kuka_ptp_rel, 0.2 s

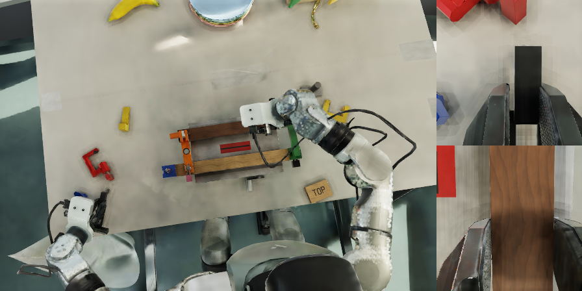R joints -89 -34 74 27 32 35 63, 338 -15 83, -1 42 -91, 100 5 1, 30. L joints 23 70 15 34 -45 1 -58, 181 411 39, 62 -22 -75, -34 -94 0, 14. Camera 176 101 833, 16 -2 -99, -10 -99 0

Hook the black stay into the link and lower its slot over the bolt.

R: GRIP(0.0)
L: PTP_REL {A1 11.53, A2 4.76, A3 11.08, A4 -6.26, A5 -5.44, A6 4.77, A7 -0.66}
L: GRIP(0.0)
